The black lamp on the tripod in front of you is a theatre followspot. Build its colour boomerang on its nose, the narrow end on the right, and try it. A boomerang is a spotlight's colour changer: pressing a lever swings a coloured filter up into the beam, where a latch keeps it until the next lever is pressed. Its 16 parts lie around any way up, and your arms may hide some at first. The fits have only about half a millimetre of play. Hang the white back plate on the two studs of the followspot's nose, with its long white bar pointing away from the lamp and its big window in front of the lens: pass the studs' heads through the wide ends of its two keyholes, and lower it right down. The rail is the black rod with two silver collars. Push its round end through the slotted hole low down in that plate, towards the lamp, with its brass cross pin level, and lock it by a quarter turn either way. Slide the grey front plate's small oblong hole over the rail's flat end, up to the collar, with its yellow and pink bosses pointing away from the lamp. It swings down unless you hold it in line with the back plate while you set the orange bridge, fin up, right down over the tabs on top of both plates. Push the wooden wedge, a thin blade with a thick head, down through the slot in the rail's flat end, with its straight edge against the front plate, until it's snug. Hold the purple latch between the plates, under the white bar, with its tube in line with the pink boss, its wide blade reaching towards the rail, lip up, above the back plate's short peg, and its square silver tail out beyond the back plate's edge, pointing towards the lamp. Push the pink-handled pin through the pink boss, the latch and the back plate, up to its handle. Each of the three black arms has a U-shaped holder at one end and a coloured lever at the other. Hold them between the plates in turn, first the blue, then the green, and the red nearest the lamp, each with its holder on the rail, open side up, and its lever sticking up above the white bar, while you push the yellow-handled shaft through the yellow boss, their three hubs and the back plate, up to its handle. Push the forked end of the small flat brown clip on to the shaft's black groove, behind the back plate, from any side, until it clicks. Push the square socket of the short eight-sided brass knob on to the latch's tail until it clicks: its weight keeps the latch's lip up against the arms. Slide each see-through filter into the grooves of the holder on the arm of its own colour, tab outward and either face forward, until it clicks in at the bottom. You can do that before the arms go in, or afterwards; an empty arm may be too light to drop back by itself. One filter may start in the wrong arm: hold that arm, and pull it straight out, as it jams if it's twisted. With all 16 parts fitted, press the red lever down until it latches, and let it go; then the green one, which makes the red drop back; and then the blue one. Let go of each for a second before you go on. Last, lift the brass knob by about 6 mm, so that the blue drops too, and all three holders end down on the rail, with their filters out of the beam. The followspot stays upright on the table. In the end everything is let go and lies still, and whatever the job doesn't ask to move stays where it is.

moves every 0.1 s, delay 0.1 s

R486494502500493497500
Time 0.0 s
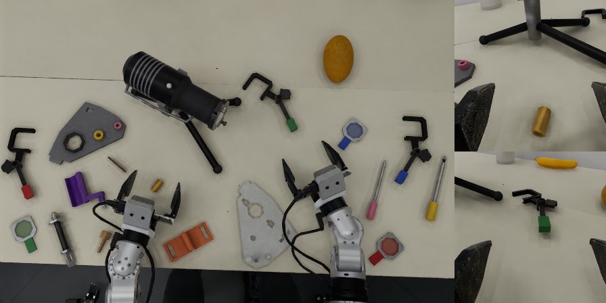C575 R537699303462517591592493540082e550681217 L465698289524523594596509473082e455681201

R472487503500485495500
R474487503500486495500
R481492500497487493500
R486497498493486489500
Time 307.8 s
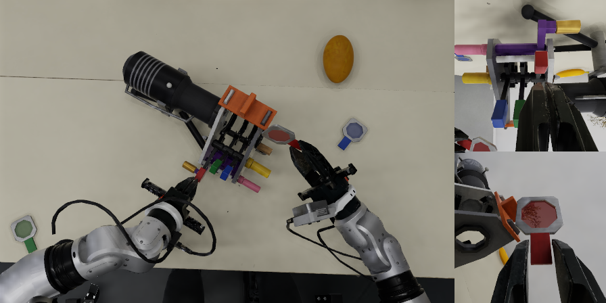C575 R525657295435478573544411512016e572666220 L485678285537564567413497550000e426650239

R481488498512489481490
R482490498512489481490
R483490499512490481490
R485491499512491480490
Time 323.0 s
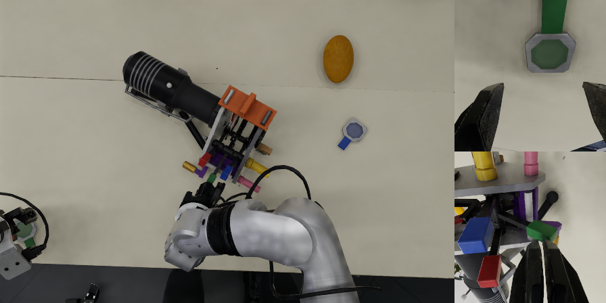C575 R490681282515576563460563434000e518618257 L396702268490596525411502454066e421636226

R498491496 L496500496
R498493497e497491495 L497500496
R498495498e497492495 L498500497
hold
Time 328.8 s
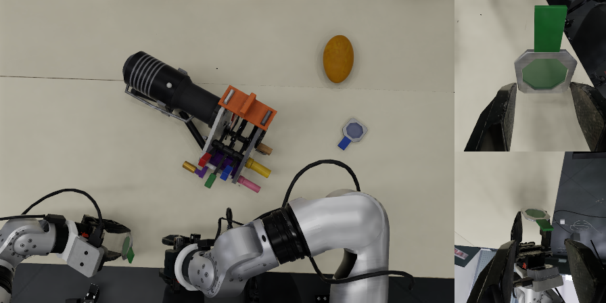C575 R472671251445583514493512401038e535622262 L452693257573569496465532412044e421638225

R498497499 L520488498488488482490
R499498500 L518487499488489482490
L515487500489491484490
L512489501492493488490
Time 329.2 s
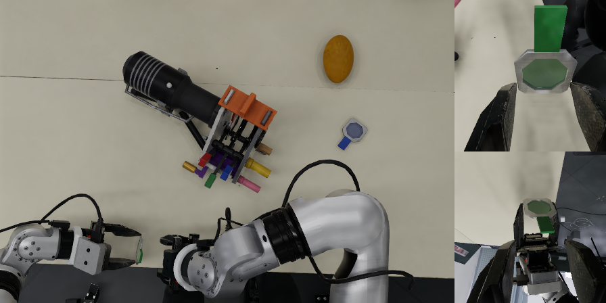C575 R471670251444582514493512401038e536622262 L459690254585552496482522404044e420640224

L509490502494495490490
L507491502496496492490
L505490503496496492490
L505490502496496492490
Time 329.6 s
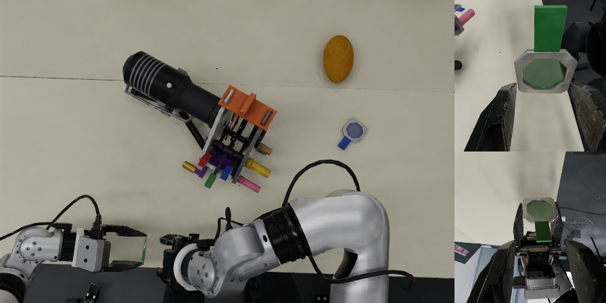C575 R471670252444581514493512401038e536622262 L462687254591542497489516402043e420641224

L505490502496496492490
L504492502497497494490
L503495502499498496490
L501497503
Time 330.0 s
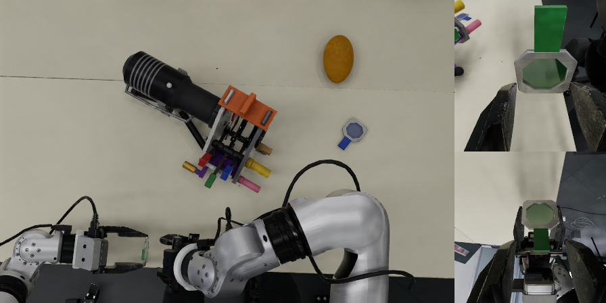C575 R471670252444581514493512401038e536622262 L463685254594535498493512401043e420641224

L501498502
L500498503
L500498503
L500498503
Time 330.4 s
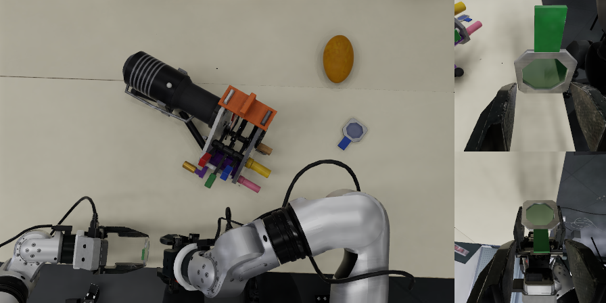C575 R471670252444581514493512401038e536622262 L464685254594534498494511401043e420641224

L500499502
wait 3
R493503500
R488505500
R488506502
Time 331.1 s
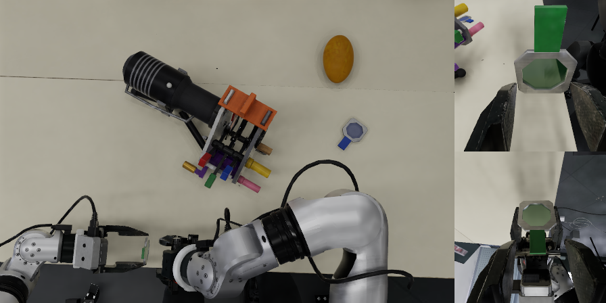C575 R470670251444581513494512401038e535623262 L464684254594534498494512401043e420641224

R490505504
R491505503
R490505502
R492504503
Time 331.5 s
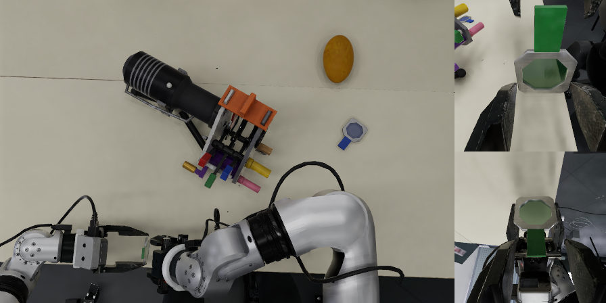C575 R466672251444581514494512401038e531624262 L464684254594534498494512401043e420641224

R492503503
R492503503
R492504502
R495503503
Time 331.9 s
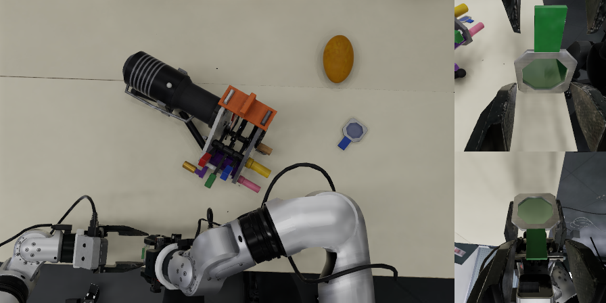C575 R464673251444582513494512401038e529624262 L464684254594534498494512401043e420641224

R497501502
R499500502500500499462
R499500501500500499462
R500501501500500499476
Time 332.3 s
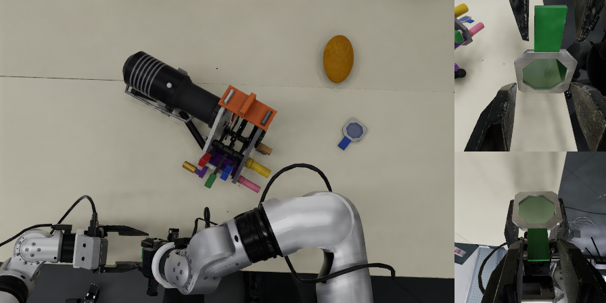C575 R463674252444582514493512401021e528625262 L464684254594534498494512401043e420641224

R500501500500500499485
R500501500500500499485
R500501500500500500485
hold
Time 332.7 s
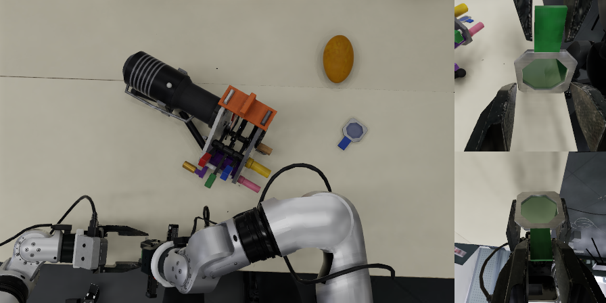C575 R463674252444582514493512401016e527624262 L464684254594534498494512401043e420641224

hold
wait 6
L500499500500500500523
L501499500500500500523
L501499500500500500520
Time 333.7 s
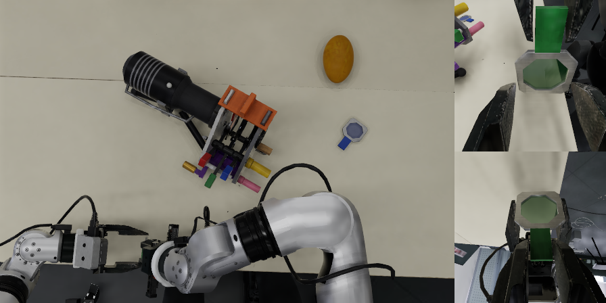C575 R463674252444582514493512401016e527625262 L464684254594534499495512401053e420641224

hold
hold
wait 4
L494495499
L489488499
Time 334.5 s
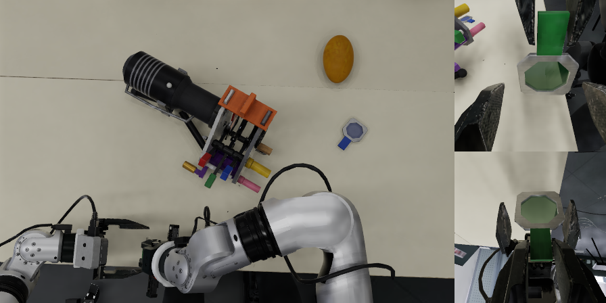C575 R463674252444582514493512401017e528625262 L464684254594534498494512401065e420640224

L486483501
L486481501
R505494513504503500490 L491488502
R510488526508507501490 L495493502
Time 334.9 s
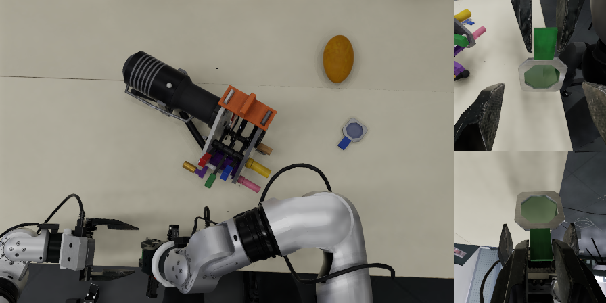C575 R463674253444582514493512401017e528624262 L460679254594534497493511401065e420637223

R513485534509509501490 L499498502
R514483533509508502490
R514481533510508503490
R513480531510508504490
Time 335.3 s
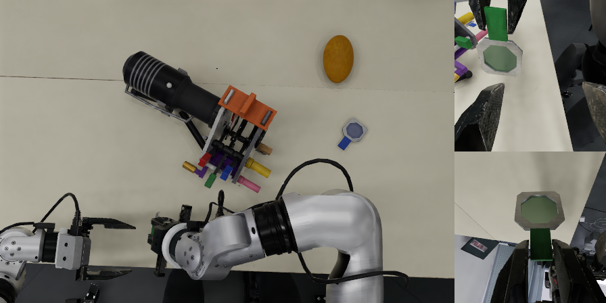C575 R468668264445579528483522404017e534621262 L459678254594534497493512401065e420636223

R513479530511508504490
R513477531511509504490
R513476531511508503490
R514476530510509503490
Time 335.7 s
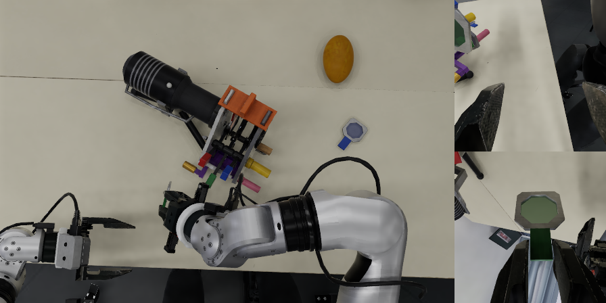C575 R473661274446572543472533410017e540618260 L459678254594533498494512401065e420636223

R516475531510510503490
R516475531509511503490
R519477531509512500490
R523479532509513498490
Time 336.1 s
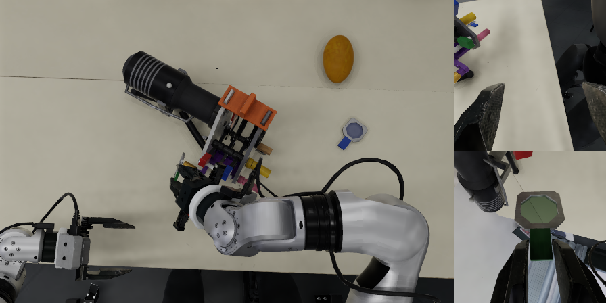C575 R479653284449565556462542418017e545615258 L459678254594534498494512401065e420636223

R523483529507512497490
R526496523504512492490
R526505519502511489490
R524509515500510489490
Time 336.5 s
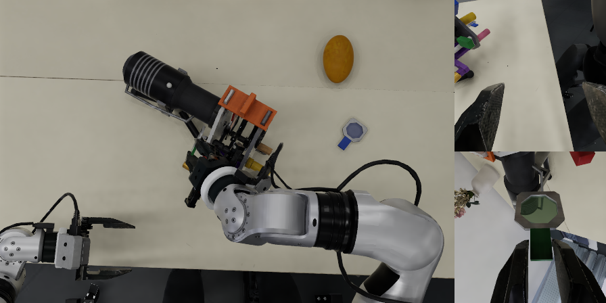C575 R487648292461562568455551427017e546612256 L459678254594534498494512401065e420636223

R520511511499507491490
R516512507499505492490
R513512505499503493490
R512511505499503494490
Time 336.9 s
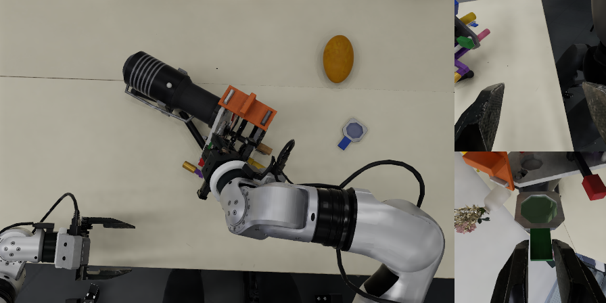C575 R493651295472566569455555429017e546612256 L459678254594534498494512401065e420636223

R510510504499503495490
R509510504499503495490
R509509505499503496490
R509510504499502496490
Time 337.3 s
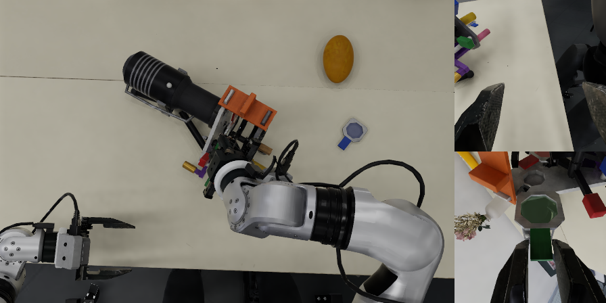C575 R495653295477568569457557429017e546612256 L459678254594534498494512401065e420636223

R508508504499502497490
R506505504500502497490
R504503503
R503502503
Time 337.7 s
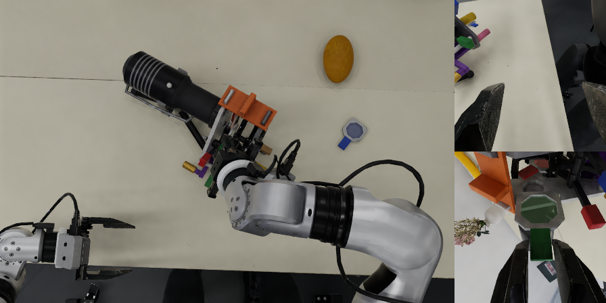C575 R497655295479570568458557429017e546612257 L459678254594534498494512401065e420636223

R502501503
R502501503
R502500502
hold
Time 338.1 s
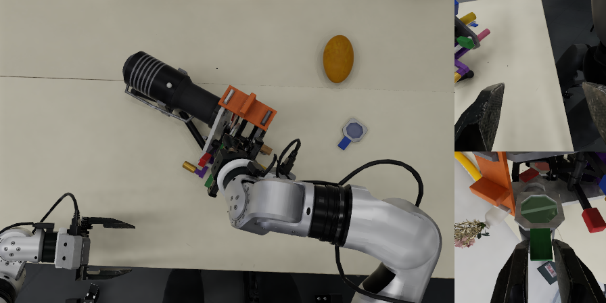C575 R497656296480570568458557429017e546612257 L459678254594533498494512401065e420636223

hold
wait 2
Re501514506
Re501528512
R498498499e498538515
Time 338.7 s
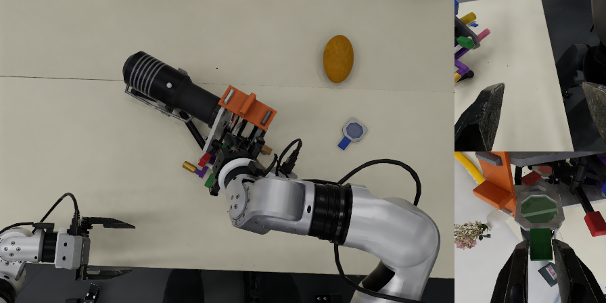C575 R498657296482571568458557430017e546614257 L459678254594533498494512401065e420636223

R497494500
R499496500
hold
R501503499
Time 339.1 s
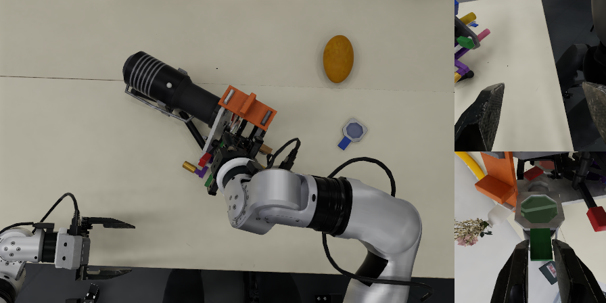C575 R497655296481569570458558430017e545621260 L459678254594533498494512401065e420636223

R501504499
R501503500
R500501500
hold
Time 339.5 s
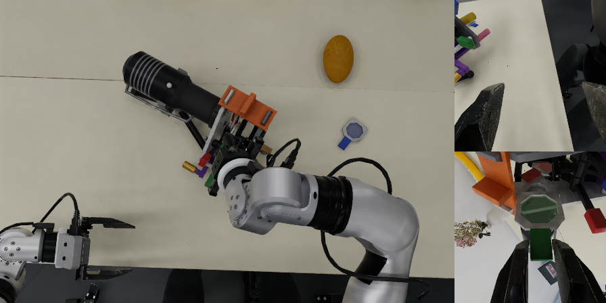C575 R497656296481570569458558430017e545623261 L459678254594533498494512401065e420636223

hold
hold
hold
R501504501
R502506503
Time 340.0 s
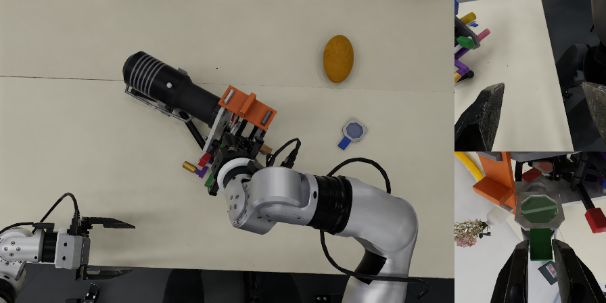C575 R497656296481570569458558430017e545623261 L459678254594533498494512401065e420636223

R502506504
R502504505
R502505505
R502505505e504498499
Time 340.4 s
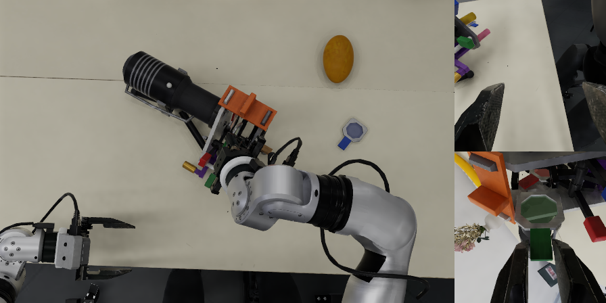C575 R498658297481571568457556429017e546625261 L459678254594533498494512401065e420636223

R501502504e504496498
R501501503
hold
hold
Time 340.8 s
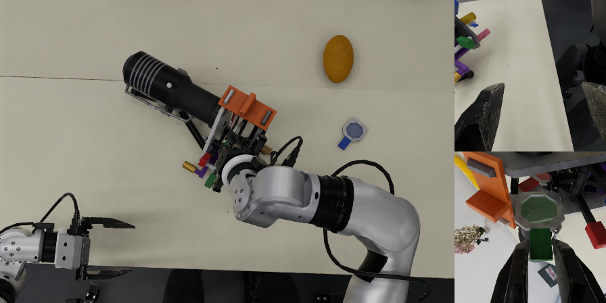C575 R499660298481571568457556429017e547625261 L459678254594533498494512401065e420636223

hold
hold
hold
hold
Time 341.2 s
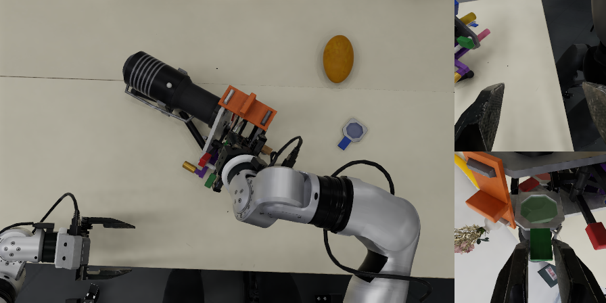C575 R499660298481570568458557429017e547625261 L459678254594533498494512401065e420636223

hold
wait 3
R500502501499500501490
R501504503
R501506504
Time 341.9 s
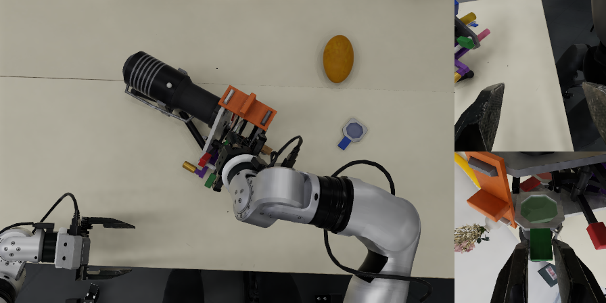C575 R499660298480570568458557429017e547625261 L459678254594533498494512401065e420636223

R502507505
R501504503
R500502501
hold
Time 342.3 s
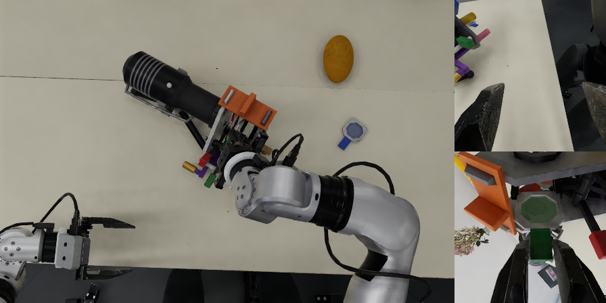C575 R499662300480570568458557429017e547627261 L459678254594533498494512401065e420636223

hold
R501505503
R502509505
R504511507
R504512507500500501490
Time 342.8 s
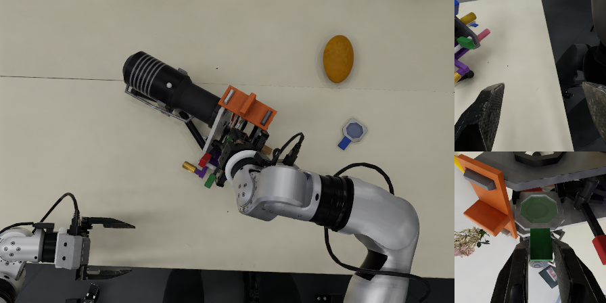C575 R500663301480570569457557430017e548628261 L459678254594533498494512401065e420636223

R503511507
R502510506
R502509504
R503509504
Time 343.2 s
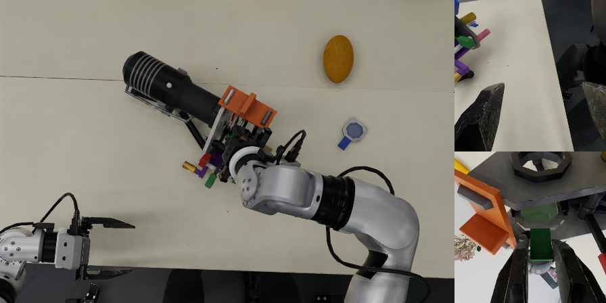C575 R501666303480570569457557430017e549630261 L459678254594533498494512401065e420636223

R503509504500501500490
R503509505
R502507504
R501505502
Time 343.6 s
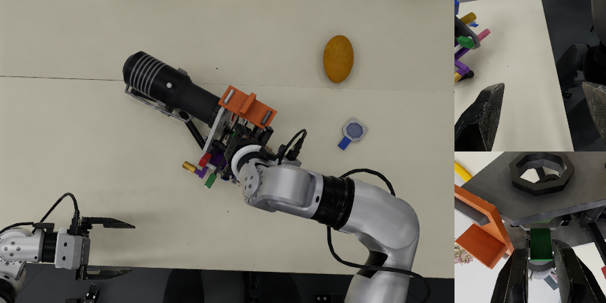C575 R502669305480569569456557430017e550632261 L459678254594533498494512401065e420636223

R501503501
R501502500
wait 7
R500500500
R500499500
R500499500500500500514
R500499500500500500513
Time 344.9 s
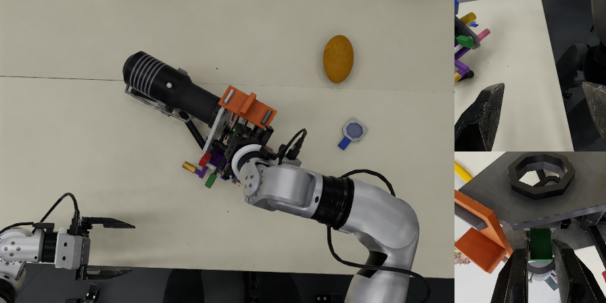C575 R502669305480569569456557430017e550632261 L459678254594533498494512401065e420636223

R500499500500500500511
R499498500
R499498500
R499498500
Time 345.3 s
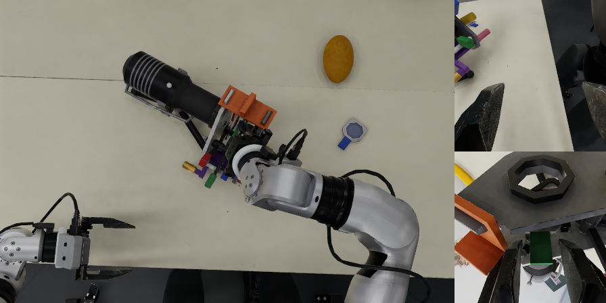C575 R503670305480570569456557430028e550632261 L459678254594533498494512401065e420636223

R498498500
R498498500
R499498500
R501492493
R503486486
R505481480
R504480478
R503485482495502507500 L513499504503508500500
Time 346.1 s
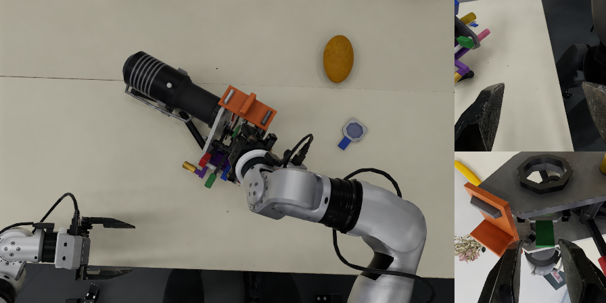C575 R504665301481569570455558432028e552630260 L459678254594533498494512401065e420637223

R500490486490504513500 L526498507506516500500
R500492493490507516500 L533496515509517502460
R501493497491507515500 L531494520509514504460
R503494500492508513500 L529492525510511505460
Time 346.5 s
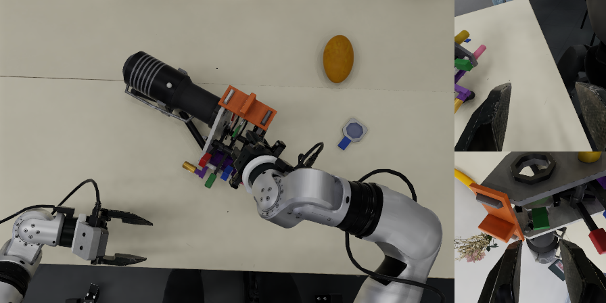C575 R505660298475571566445546430028e555628258 L467676258593534487480520404043e421640227

R502496501495505509500 L519494517506507504466
R501496501494505510500 L518493518507505506479
R503496502494507511500 L520490522510505507495
R504494503493508513500 L525486527513506508500
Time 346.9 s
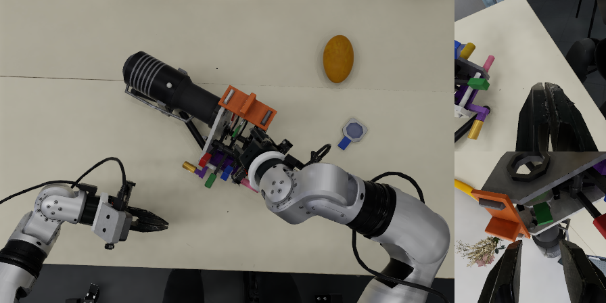C575 R506658298472571564435535432028e558629257 L475674265590540482470528409000e423642232

R505494504492509515511 L525486526514506510500
R506492505491510517511 L525485527516506512500
R504494503493508513506 L518489519512504509500
R503494503493508514500 L516490517513504509500
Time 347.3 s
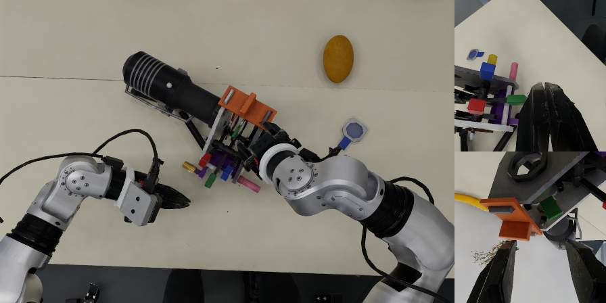C575 R508657299468571563425521438038e561629255 L483669272585550483461538416000e425643239

R504494504492509516500 L517487518516505510500
R507493507491512519500 L522483519520508512500
R505492507491511520500 L520485518520507513500
R505492507490511521500 L517488515520508513500
